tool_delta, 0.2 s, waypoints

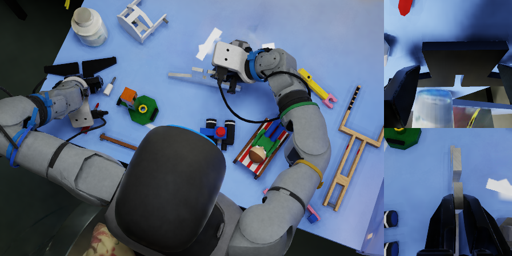R 52 927 332, -69 71 14, 19 0 98, 8. L -264 996 334, -7 87 48, -99 0 -14, 76. Camera 1008, 0 98 22, 100 0 0

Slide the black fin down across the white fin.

R500500500500500500492 L495500504499498500501
